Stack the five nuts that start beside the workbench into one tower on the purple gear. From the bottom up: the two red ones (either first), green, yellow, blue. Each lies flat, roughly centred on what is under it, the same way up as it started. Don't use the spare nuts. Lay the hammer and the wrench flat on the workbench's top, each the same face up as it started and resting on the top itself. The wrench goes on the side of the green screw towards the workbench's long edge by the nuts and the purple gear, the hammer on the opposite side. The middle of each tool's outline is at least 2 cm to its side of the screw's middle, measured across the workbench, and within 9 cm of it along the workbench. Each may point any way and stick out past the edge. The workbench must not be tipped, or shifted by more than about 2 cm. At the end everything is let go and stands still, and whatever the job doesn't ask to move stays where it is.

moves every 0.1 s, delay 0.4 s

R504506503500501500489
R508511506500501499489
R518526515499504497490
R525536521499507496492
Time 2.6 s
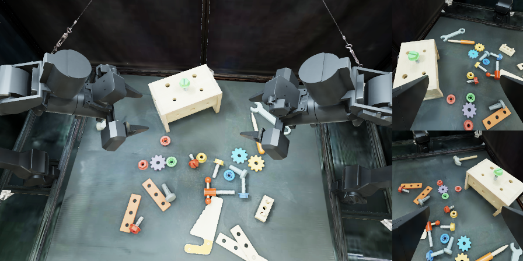C565 R529626317428565524529498596087 L472631323575563519524500403087

R532547526497510494485
R535550528497512493500
R537553530496514492484
R536553529496514492500
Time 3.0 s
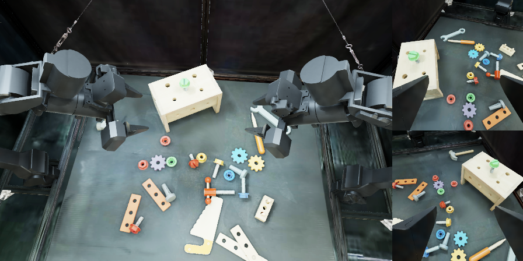C565 R536635322432568527535498594059 L472631323575563519524500403087

R537552530495515493485
R537553529495514493500
R536551529495513494494
R535550528495512494507
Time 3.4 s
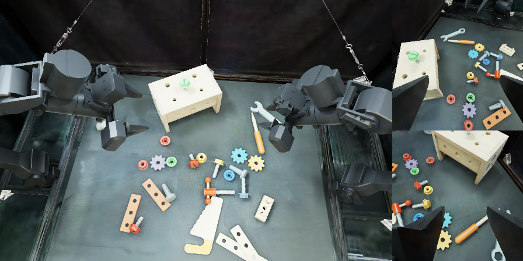C565 R551656333445576534551498586037 L472631323575563519524500403087

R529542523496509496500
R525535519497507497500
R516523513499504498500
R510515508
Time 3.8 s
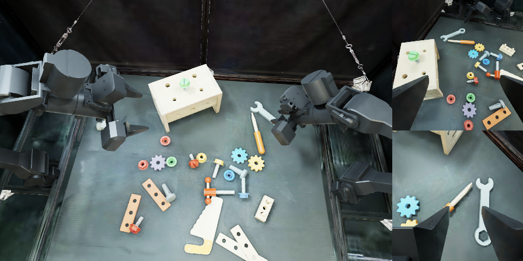C565 R566676344458583538566499575034 L472631323575563519524500403087

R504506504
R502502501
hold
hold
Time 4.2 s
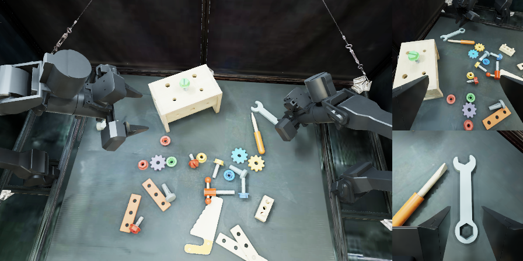C565 R573687350463585538571499570035 L472631323575563519524500403087

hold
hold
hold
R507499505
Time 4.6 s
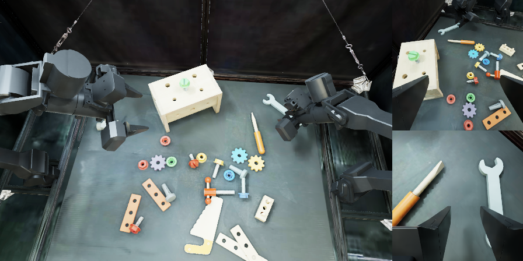C565 R573687350463585538571499570035 L472631323575563519524500403087

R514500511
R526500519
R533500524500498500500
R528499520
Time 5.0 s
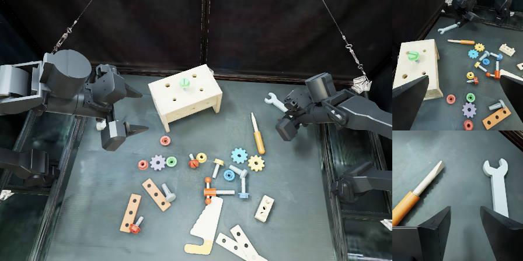C565 R574687351463585538571499570035 L472631323575563519524500403087

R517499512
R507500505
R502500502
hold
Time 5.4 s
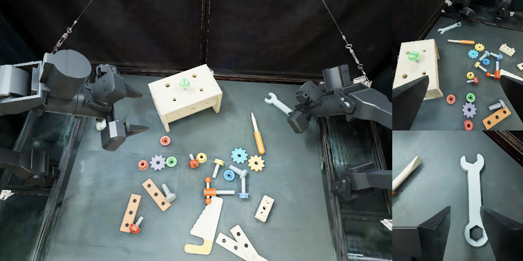C565 R586687358463585538570499572035 L472631323575563519524500403087

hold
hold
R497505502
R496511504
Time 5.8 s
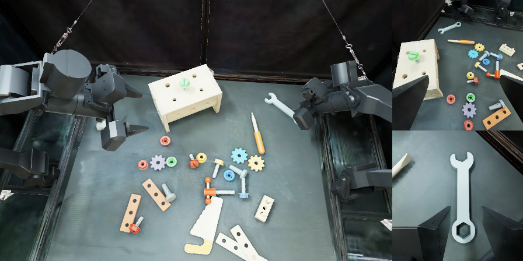C565 R588687359463585537570500571035 L472631323575563519524500403087

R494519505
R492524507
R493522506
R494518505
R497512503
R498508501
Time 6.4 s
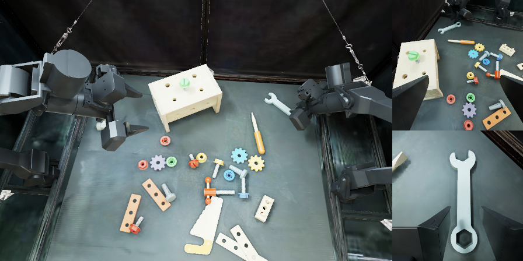C565 R585694362462585537570500572035 L472631323575563519524500403087

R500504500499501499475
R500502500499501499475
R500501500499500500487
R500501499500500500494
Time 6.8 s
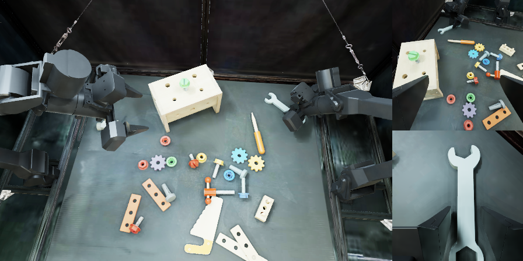C565 R584699363462585537570499572035 L472631323575563519524500403087

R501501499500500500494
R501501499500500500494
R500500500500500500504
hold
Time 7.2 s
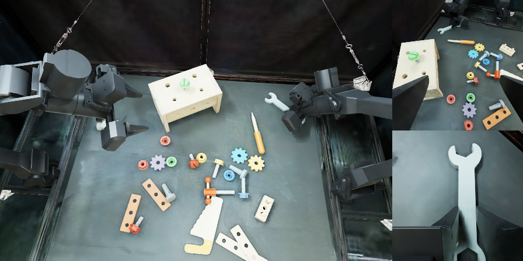C565 R583699363463585537570500571017 L472631323575563519524500403087

hold
R500493500
R500486500
R492470496500496500500
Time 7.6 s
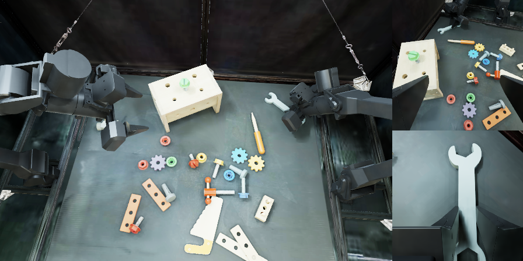C565 R583699363463585537570500571017 L472631323575563519524500403087

R484458493500492500500
R467454483501481500500
R454456474501471500500
R445461469501463500500
R442464470501460501500
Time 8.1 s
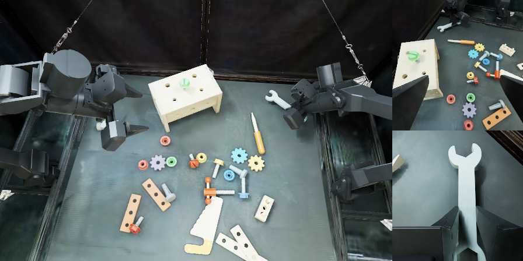C565 R581689361462586534567500574017 L472631323575563519524500403087

R438469477501461500500
R435472484501463498500
R432477495502471498500
R430480502502478499500
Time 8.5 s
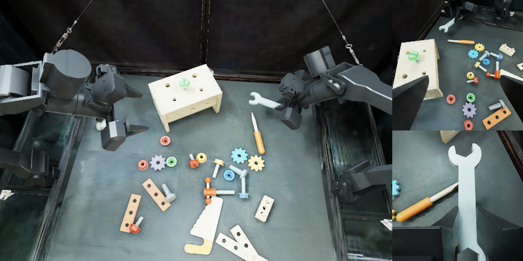C565 R560674351450585514526500597017 L472631323575563519524500403087

R431485509500489501500
R432488514499496502500
R443492516
R453493515499500502500
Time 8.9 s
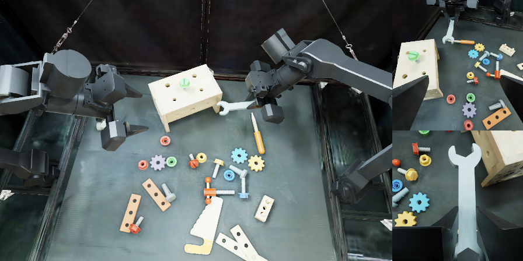C565 R533665349450587493484499599017 L472631323575563519524500403087

R469496511
R480497507
R491498502
R497499501
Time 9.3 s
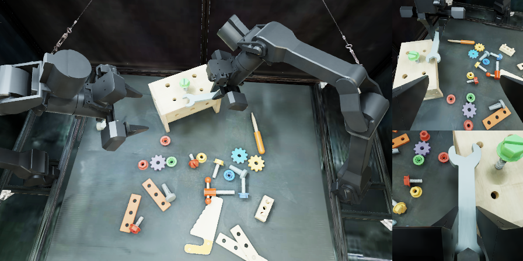C565 R510662356449586490480499598017 L472631323575563519524500403087

hold
hold
hold
R495503498
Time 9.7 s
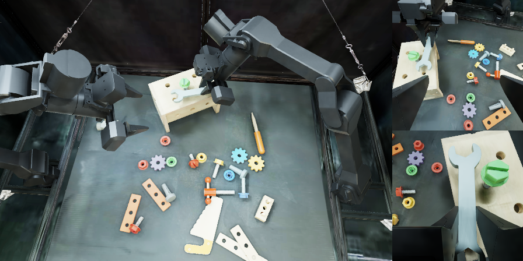C565 R505661358449585490480500598017 L472631323575563519524500403087

R491508497
R492513498
R495515499
R497511499
R499507499
R500502500
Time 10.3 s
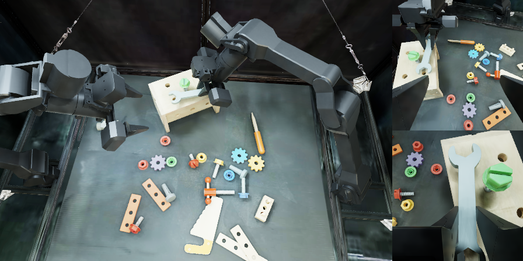C565 R503664357449585490480500598017 L472631323575563519524500403087

hold
hold
hold
R500500500500499500517
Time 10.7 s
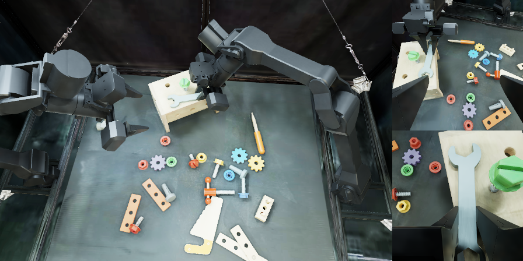C565 R502668357449585490480500598017 L472631323575563519524500403087

R500500500500499500517
R500500500500500500512
hold
hold
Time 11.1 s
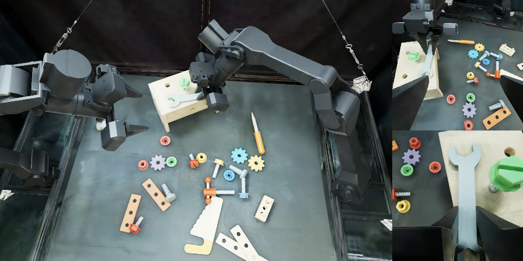C565 R502668357449585490480500598022 L472631323575563519524500403087

hold
hold
R503494501 L496505503500498501488
R506488501 L491511506499496501488
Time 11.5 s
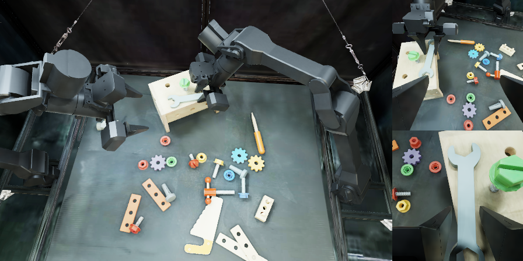C565 R502668357449585490480500598033 L472631323575563519524500403087

R520482494500500499500 L480524515498488504487
R533478487 L472534521497481506492
R547485477500500496500 L464544526495472509485
R554493470501500495500 L460549528493466510494
R558498466501500493500 L457550530489462510483
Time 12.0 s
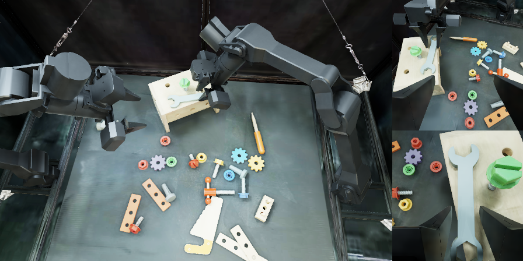C565 R505664356449586490480500598033 L468635325572565523530500405068

R558498466502500493500 L457550530487460510495
R557496467502500494500 L457550529485459508485
R557497467501500493500 L457551528485459506500
R556497467501500494500 L458549528487462504495
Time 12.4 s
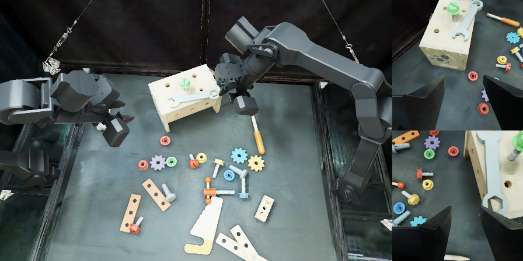C565 R525659344455589490480501598033 L452654337547576544569500427047

R554497468501500494500 L459548527490465504505
R545498474501500496500 L466540523493474502500
R537498479501500497500 L472533519494482501500
R524498486 L482521512496490500500
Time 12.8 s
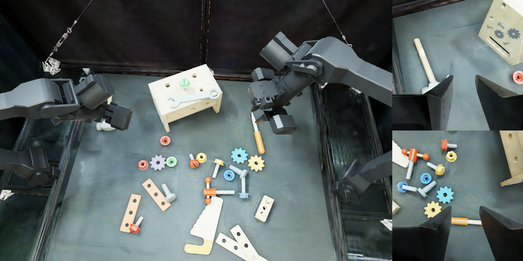C565 R548657330463592492480501598033 L435673348512589545597499476034

R515499491 L489513507498495500500
R507500496 L495506503
R502500498 L498503502
hold
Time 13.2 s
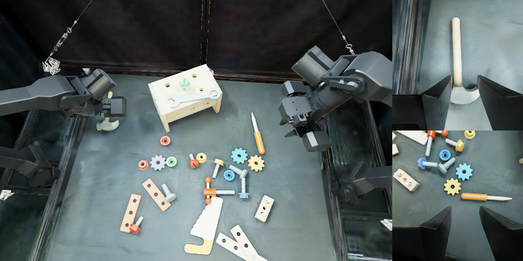C565 R563655321467594493480501598033 L424686356498592539600501505031

hold
hold
hold
L502505501
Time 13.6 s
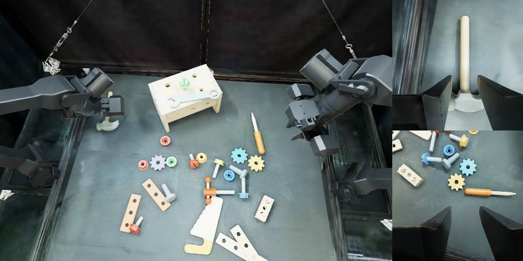C565 R564655320467594493480501598033 L422688356497592538600501506031

L502510502
L501518505500501500500
L501523507
L500521506
L500517505
L500511503
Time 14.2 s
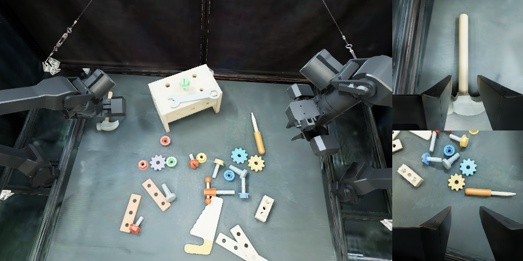C565 R564655320467594493480500598033 L423692357497592538600501506031

L500507502
L500503501500501499476
L500501500500501500476
L499500500500500500489
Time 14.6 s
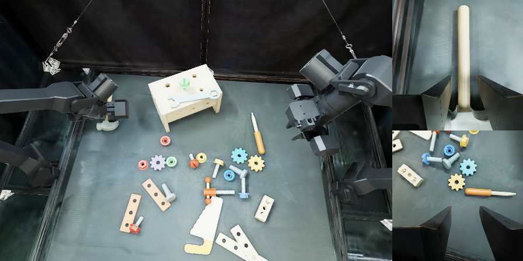C565 R564655320467594493480500598033 L423699359498592538600500505031

hold
hold
hold
hold
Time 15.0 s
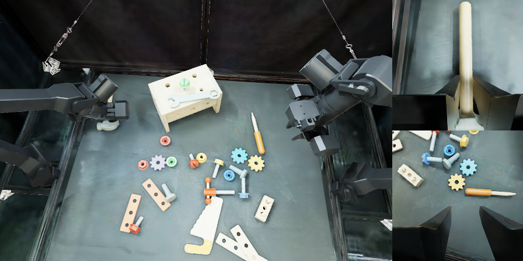C565 R564655320467594493480500598033 L423700359498592538600500504012

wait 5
L500494500
L500488500
L505473502500502500490
L509462502500504500490
L523451505501514500490
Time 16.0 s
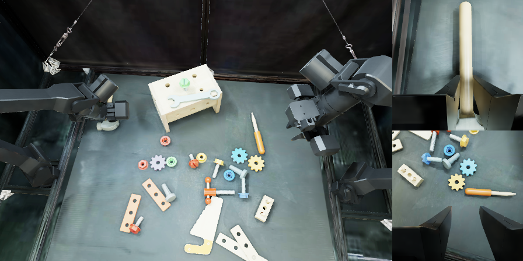C565 R564655320467594493480500598033 L423699359498592538600500504012

L534448507501522500490
L544449509501529500490
L548455510501532501490
L554462512501534501490
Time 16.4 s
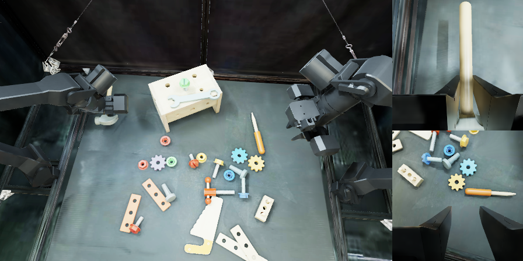C565 R564655320467594493480500598033 L427686361501592538600500497012

L557469512501535501490
L559478512501532500490
L559485513500529500490
L551493511500521500490
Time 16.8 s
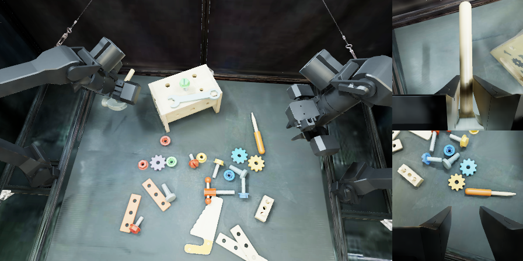C565 R564655320467594493480500598033 L447667365517592535589501455012

L542496509501515500490
L527499506501509500490
L517499504500505500490
L507500502
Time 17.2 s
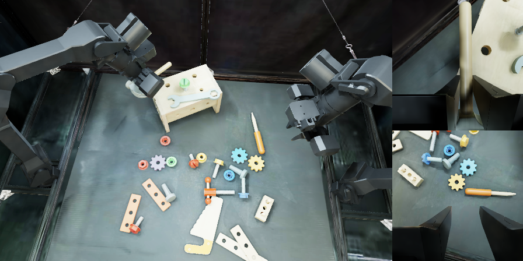C565 R564655320467594493480500598033 L470661369530592524564500424012

L503500501
hold
hold
hold
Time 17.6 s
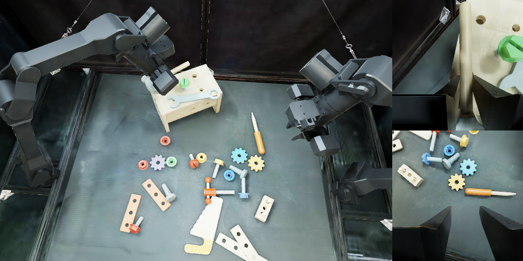C565 R564655320467594493480500598033 L478661371531592522558500419012

hold
L504506501
L507511503500500501490
L507515503
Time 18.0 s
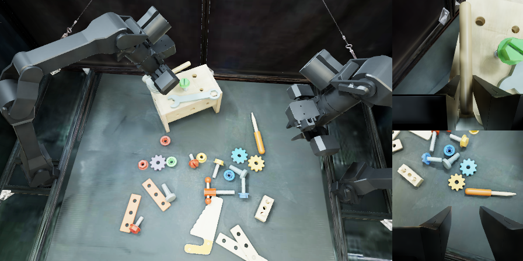C565 R564655320467594493480500598033 L478661371531592522558500419012

L504516503
L502512501
L500508501
L500503501
hold
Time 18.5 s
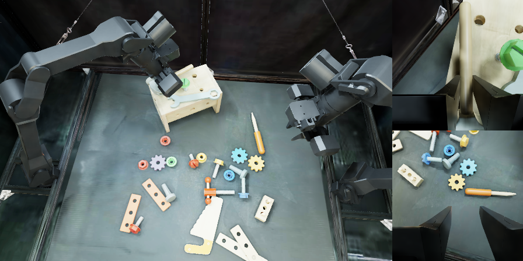C565 R564655320467594493480500598033 L480666372531593522558500418012

hold
hold
L500501500500501500516
L500501500499500500516
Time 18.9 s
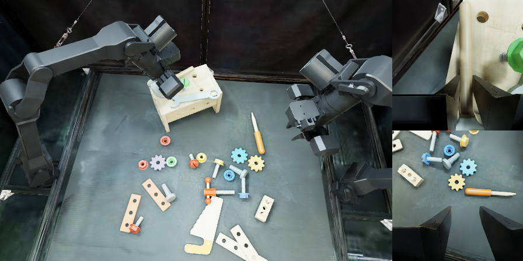C565 R564655320467594493480500598033 L480668372531593522558500418012

L500500500500500500515
hold
hold
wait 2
L498493498
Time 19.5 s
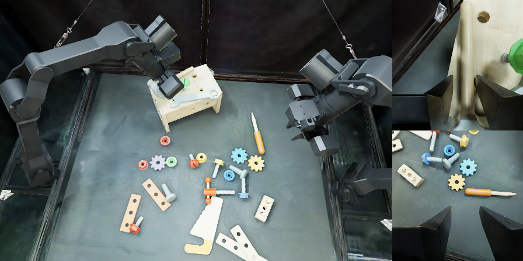C565 R564655320467594493480500598033 L481669372531593522558500418027

L495485496
L482478485501500498500
L470474474502500497500
L461485459504499495500
L458496451505498493500
